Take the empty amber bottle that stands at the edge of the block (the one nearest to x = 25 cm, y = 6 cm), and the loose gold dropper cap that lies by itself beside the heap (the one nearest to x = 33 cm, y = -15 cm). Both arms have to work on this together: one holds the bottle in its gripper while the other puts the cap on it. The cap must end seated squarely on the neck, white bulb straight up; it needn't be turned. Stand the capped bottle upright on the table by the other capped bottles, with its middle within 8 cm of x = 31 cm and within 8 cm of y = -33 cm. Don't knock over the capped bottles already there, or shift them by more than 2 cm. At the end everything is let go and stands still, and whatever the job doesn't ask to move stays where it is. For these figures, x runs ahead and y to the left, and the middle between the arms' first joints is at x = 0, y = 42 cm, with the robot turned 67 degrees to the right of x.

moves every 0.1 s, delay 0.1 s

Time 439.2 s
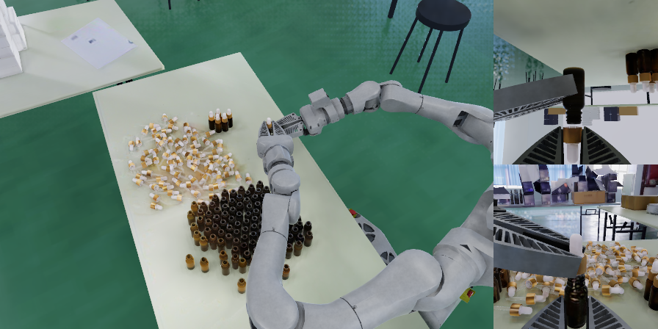C551 R515748487407526476475500597020e673741479 L516734488492527596400500491018e512690323

hold
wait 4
L500502500
L500503500
L499506501
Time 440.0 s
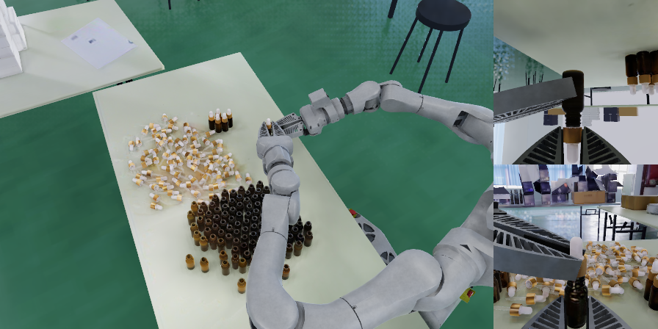C551 R515748487407526476475500597020e673741479 L516735488492527596400501491018e512690323

L499507501
L500507500
L500507500
L500505500
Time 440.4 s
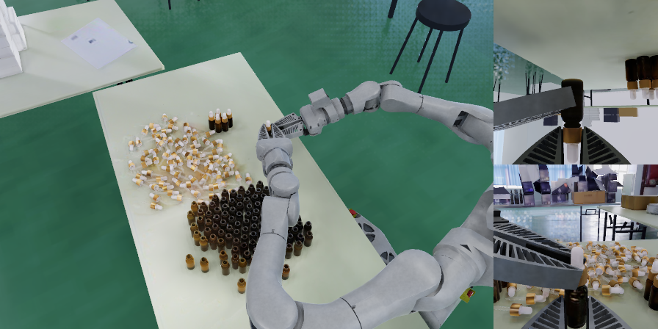C551 R515748487407526476475500597020e673741479 L515738488492527596400501491018e512691323

L500503500
L500502499
L500502499
L501502500
L500502499
L500502499
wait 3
L500501500500500500520
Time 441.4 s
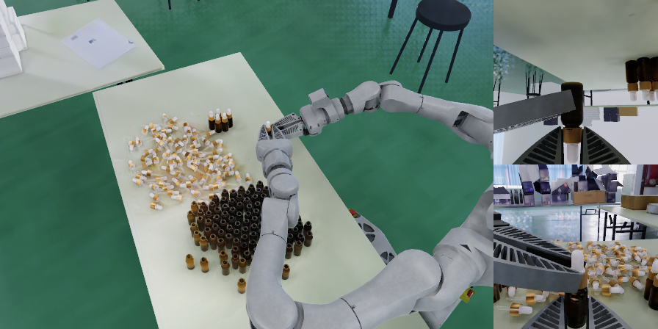C551 R515748487407526476475500597020e673741479 L515738488492527596400501491018e512692324

L500501500500500500520
L500500500500500500513
hold
hold
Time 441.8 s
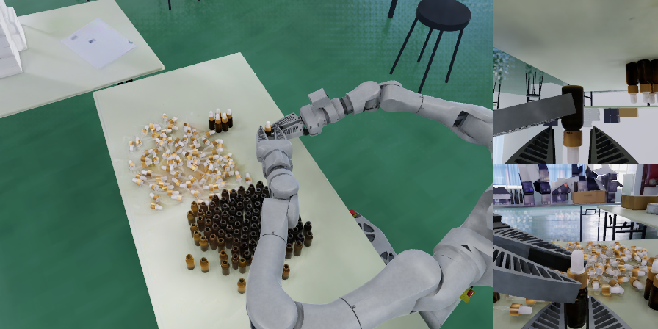C551 R515748487407526476475500597020e673741479 L516739488492527596400501491036e512692323

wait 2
R498501504500502500490 L501498492
R495501509500503500490 L501496484
R491504513500505500490 L501491474
R488506519500507500490 L501486467
